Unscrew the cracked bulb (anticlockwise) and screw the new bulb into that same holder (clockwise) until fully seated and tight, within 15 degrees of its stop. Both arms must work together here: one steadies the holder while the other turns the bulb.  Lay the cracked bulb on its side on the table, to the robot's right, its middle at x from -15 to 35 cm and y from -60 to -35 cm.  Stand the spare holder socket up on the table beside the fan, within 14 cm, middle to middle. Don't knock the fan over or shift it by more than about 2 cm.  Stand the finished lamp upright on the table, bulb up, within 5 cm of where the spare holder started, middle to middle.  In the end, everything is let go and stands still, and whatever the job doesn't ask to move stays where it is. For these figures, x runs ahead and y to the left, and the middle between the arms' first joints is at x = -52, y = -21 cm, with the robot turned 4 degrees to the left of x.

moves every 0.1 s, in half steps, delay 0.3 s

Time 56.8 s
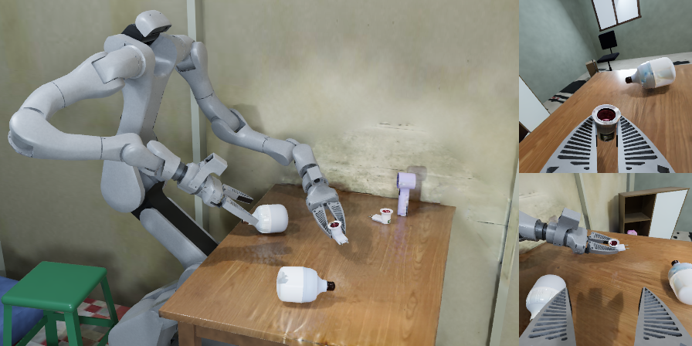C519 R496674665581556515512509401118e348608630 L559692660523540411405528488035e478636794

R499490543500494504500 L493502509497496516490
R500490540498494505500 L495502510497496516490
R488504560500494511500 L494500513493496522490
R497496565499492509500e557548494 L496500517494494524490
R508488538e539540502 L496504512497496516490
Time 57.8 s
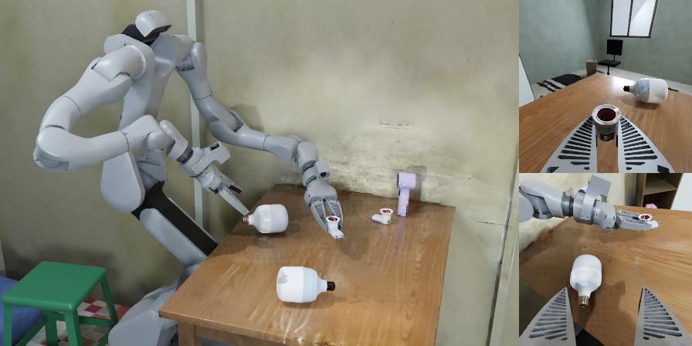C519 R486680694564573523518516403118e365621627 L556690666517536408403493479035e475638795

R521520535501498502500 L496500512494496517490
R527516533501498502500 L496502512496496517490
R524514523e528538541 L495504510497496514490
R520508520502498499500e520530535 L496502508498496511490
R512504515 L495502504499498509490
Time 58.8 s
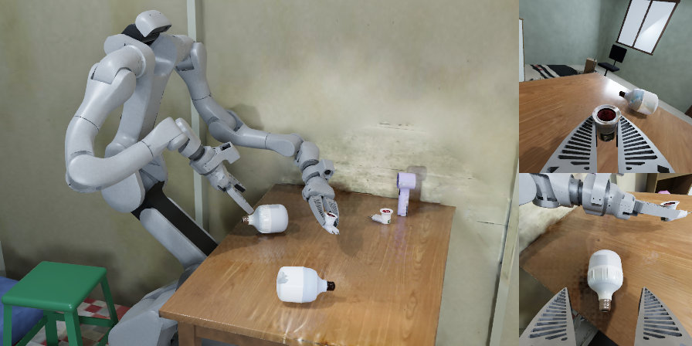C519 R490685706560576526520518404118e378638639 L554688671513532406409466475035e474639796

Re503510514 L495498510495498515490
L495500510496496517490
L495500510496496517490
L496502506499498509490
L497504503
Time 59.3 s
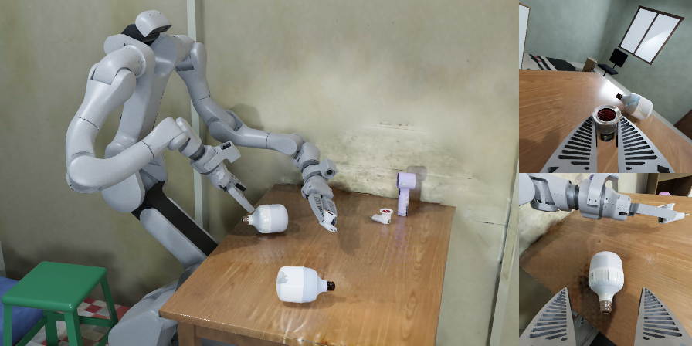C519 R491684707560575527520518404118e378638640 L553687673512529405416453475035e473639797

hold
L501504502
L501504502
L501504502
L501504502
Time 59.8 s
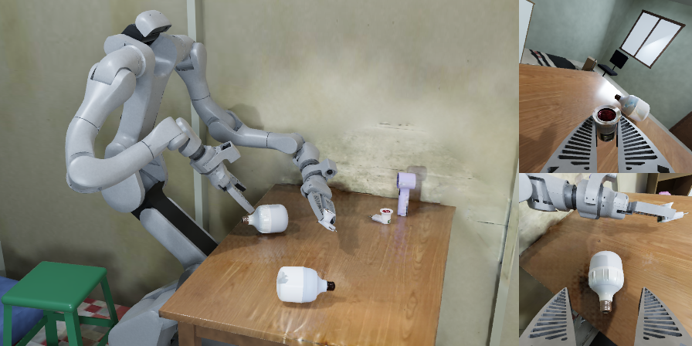C519 R491684707560575526520518404118e378639641 L552687674512529405418449475035e472639797

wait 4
R517522506
R535546513
R544550522
R550546520e529528543
R542530516e523522538
R534534522503500501500
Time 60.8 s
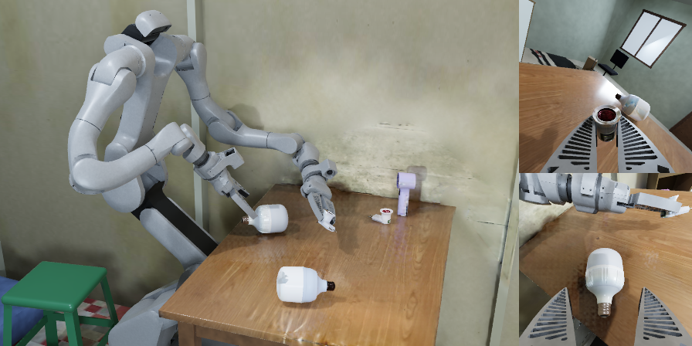C519 R495693709559576526520517404118e380641644 L552687674512529405418449474035e472639797

R537536520
R537524514
R530516512
R526514512
R518506508501502497492e507506514
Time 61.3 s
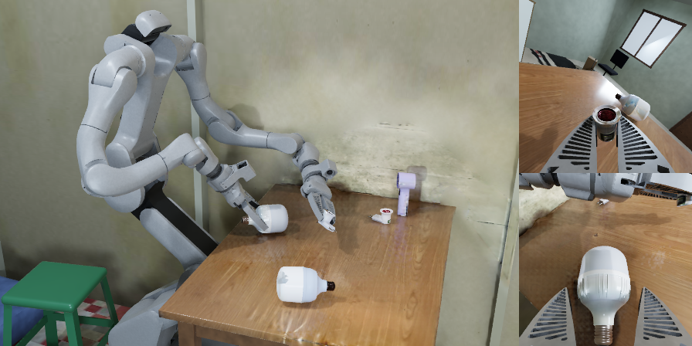C519 R504703712559576526520517403118e385645651 L552687674512529405418449474035e472639797

R512496504501502497492e502504512
R503496507502500499484
R501498504500498500484
R499500503500498500484
R499500503500500500484
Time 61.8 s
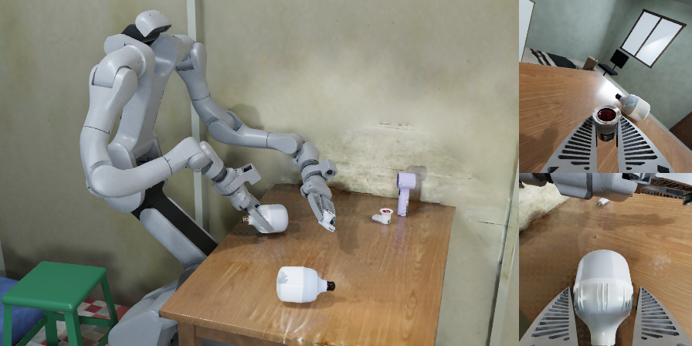C519 R507705713560576525519517403103e387646653 L552687674512529405418449474035e472639797

R501498502500500500492
R501498502500500500492
R501490502502500499492
R501484502
R502468499
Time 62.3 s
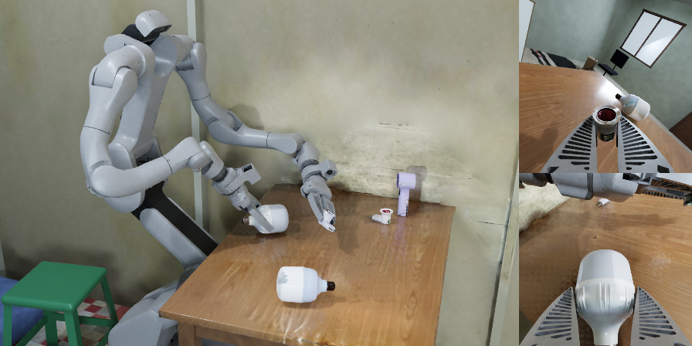C519 R507705713560576525519517403101e387646653 L552687674512529405418449474035e472639797

R500458500
R501470504
R503488503e505504513
R503494501
R499496503
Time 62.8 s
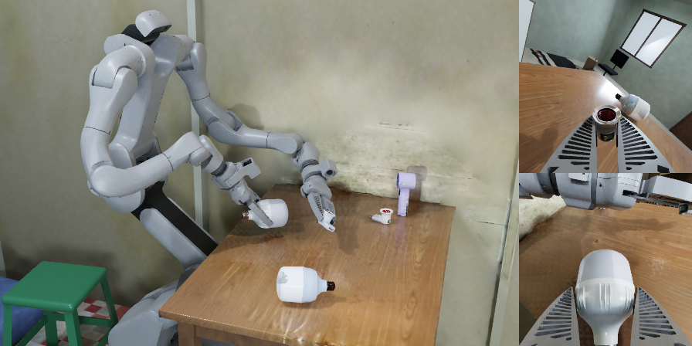C519 R507699713560576526519517403101e388646654 L552687674512529405418449474035e472639797

hold
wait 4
R491468482505498492490
R480436463511496483490
R480420446511496479490
R487416443515496477490
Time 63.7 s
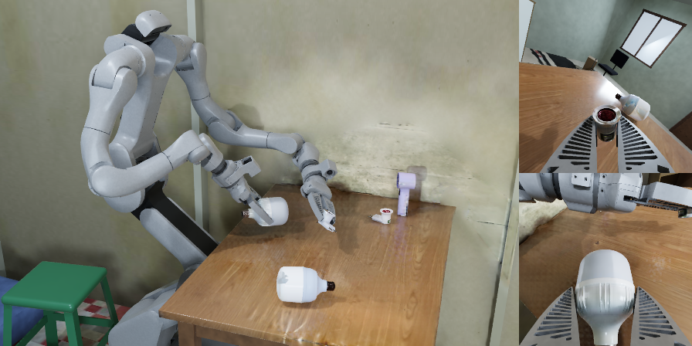C519 R507695712562573528520519404101e384644651 L552687674512529405418449474035e472639797

R509418443516494475490
R524426449514494475490
R545432449515496477490e477472479
R562436449517496477490e499496496
R566452459514498480490
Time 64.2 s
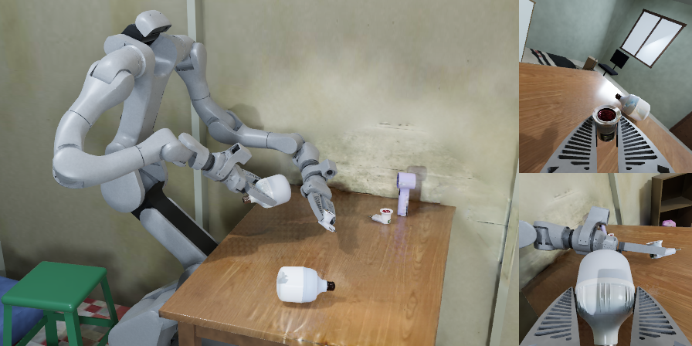C519 R510671698576552539529526408101e371632635 L552687674512529405418449474035e472639797

R564462466510498481490
R565460469510498481490
R549470476508500486490
R550474479506500487490
R563472481509498484490
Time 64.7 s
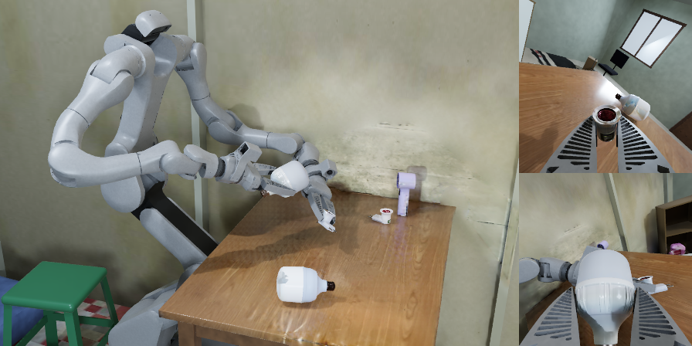C519 R524660689581534547538531413101e373631633 L552687674512529405418449474035e472639797

R576466474510498481490
R556472479506500487490
R558478483507500485490
R568484488510498481490e557532534
R580482481512500481490
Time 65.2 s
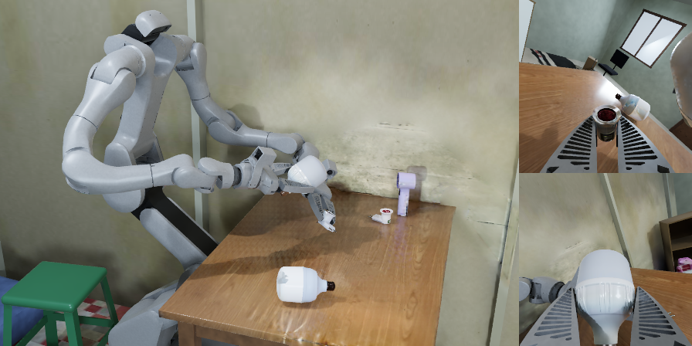C519 R537655684584521550542533416101e382637636 L552687674512529405418449474035e472639797

R557480487508500486490
R558490489507498485490
R568502494510498481490
R576500491512500481490
R557492494507500485490
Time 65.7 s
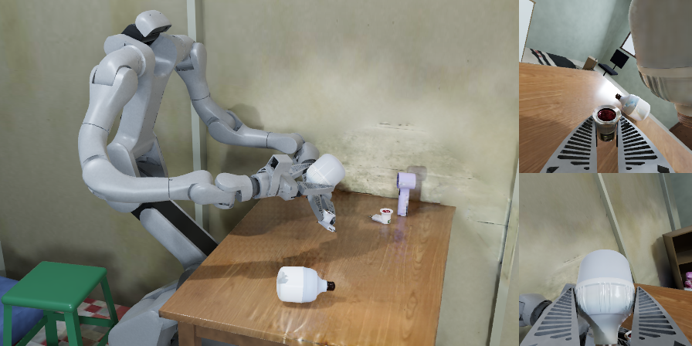C519 R551655682584507554549534420101e395642643 L552687674512529405418449474035e472639797

R544498498506498487490
R537508503506498487490
R536508504505500490490
R531504503504500492490
R525502504504500492490
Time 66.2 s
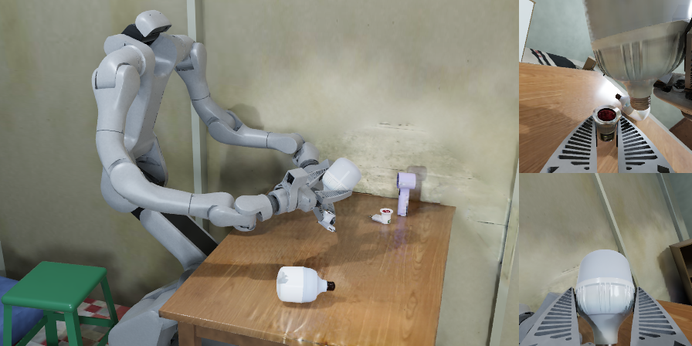C519 R563659682583493555554534423101e410645651 L552687674512529405418449474035e472639797

R520500503502498493490
R517498504502498495490
R516496503
R514498503500500496490
R511498502500500494490
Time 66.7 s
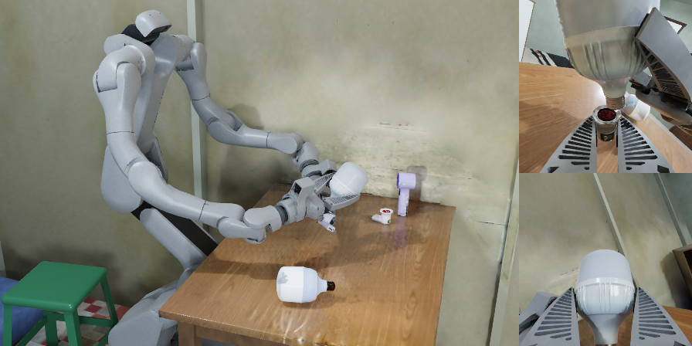C519 R568661682583487555556534424101e420644657 L552687674512529405418449474035e472639797

R512498504
R512498504500498496490
R508494504e519494510
R507492502
R504492499
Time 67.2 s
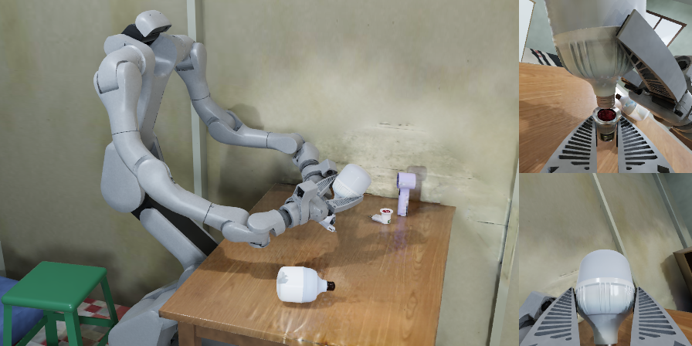C519 R570663683582484555557533425101e425643659 L552687674512529405418449474035e472639797

R502494499
R504494499
R504494499
R502494499
R502496499
hold
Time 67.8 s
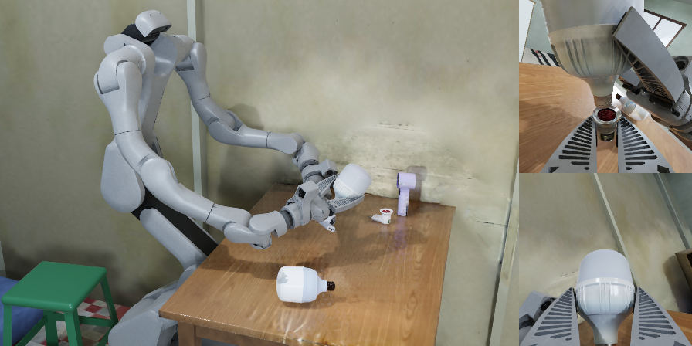C519 R571662683582484555557533425101e428642660 L552687674512529405418449474035e472639797

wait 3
R497502497
R492506496
R493508498
R490512497
R489514498
R489512498
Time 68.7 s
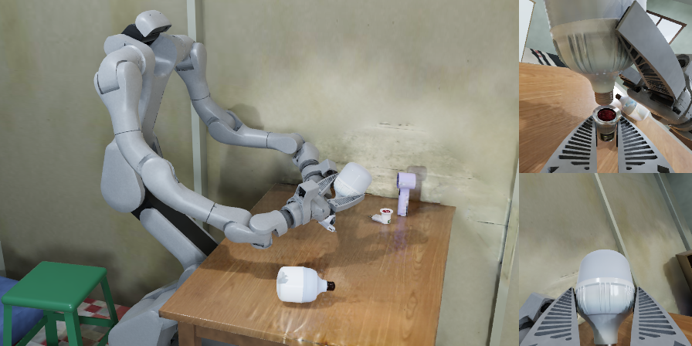C519 R571661683582483555558532425101e428642660 L552687674512529405418449474035e472639797

R490514497
R491514499
R491514499
R492512501
R489514500
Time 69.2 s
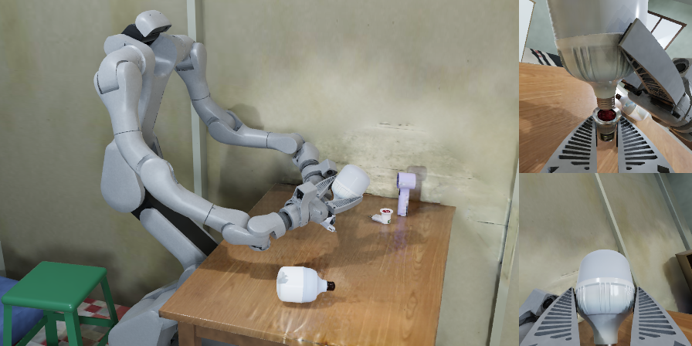C519 R569663682582484556558532425101e427642660 L552687674512529405418449474035e472639797

R489514500
R490514502
R492514501
R491516499
R490516497
